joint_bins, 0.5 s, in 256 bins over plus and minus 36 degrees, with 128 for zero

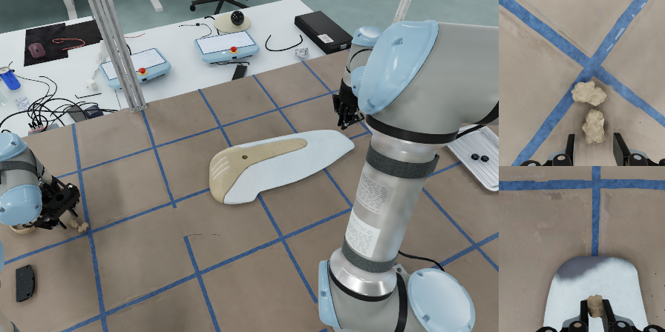R joints 56 -68 103 -127 -91 55, 559 -594 85, 0 -4 -100, -100 -1 0, 17. L joints -86 -120 -104 -46 90 146, 606 288 18, 0 0 -100, -62 79 0, 39. Camera -3 1 828, 56 -26 -79, -41 -91 0

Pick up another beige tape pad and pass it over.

95 131 147 67 96 91 0 128 128 128 128 128 128 1
